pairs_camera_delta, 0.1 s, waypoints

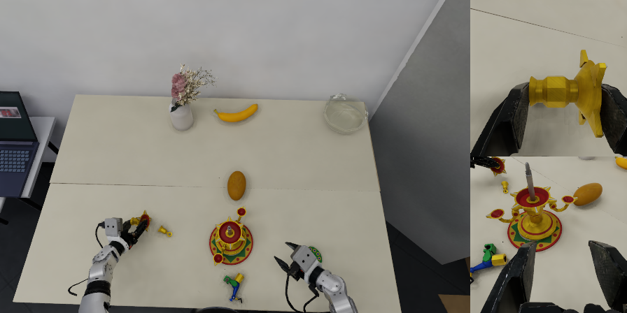R 135 270 929, -66 -34 67, 67 -66 33, 45. L -318 215 1076, 33 -52 79, 91 -5 -41, 51. Camera 1107, -2 -46 -89

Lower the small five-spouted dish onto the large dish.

R: position x=+0 y=+0 z=+0 rotation rx=+0.2 ry=+0.0 rz=+0.0 grip=+1 | L: position x=+19 y=+4 z=-11 rotation rx=+0.1 ry=+0.2 rz=+0.9 grip=-40
